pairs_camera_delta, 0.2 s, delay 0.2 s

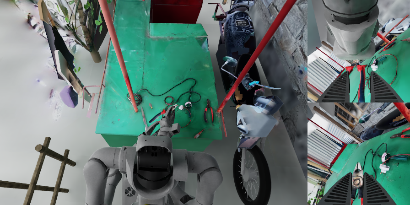R 128 48 1275, 30 -70 65, 50 69 52, 29. L 33 158 1243, 65 -68 34, 48 72 51, 52. Camera 1291, 1 -48 -88

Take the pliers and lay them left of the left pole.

R: position x=-4 y=-1 z=-3 rotation rx=+0.4 ry=-0.1 rz=+0.7 grip=-28 | L: position x=+3 y=+0 z=+2 rotation rx=+0.0 ry=-0.2 rz=-0.1 grip=+1
